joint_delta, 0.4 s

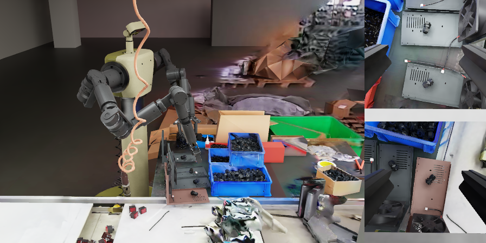R joints -34 52 56 -93 62 104 1, 509 -337 199, 25 16 -96, 55 -84 0, 76. L joints -124 -115 159 -99 -18 108 -26, 366 -55 195, 21 -35 -91, -85 -53 0, 75. Camera 949 -1738 917, -32 88 -34, 94 34 0

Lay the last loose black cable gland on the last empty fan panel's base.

done
